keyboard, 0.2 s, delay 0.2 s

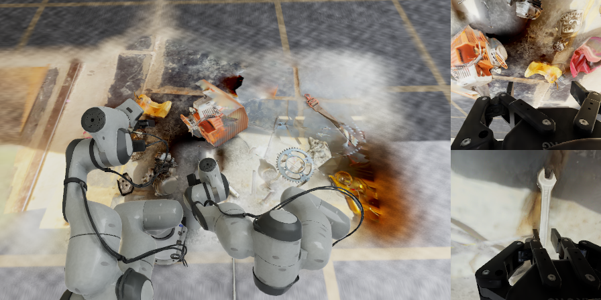R -76 1192 371, 0 100 -1, -27 1 96, 24. L -356 821 538, 0 86 51, -100 3 -5, 88. Camera 1232, -1 89 46, 100 1 0

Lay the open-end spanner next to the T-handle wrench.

R> d8 s21 q8 x24
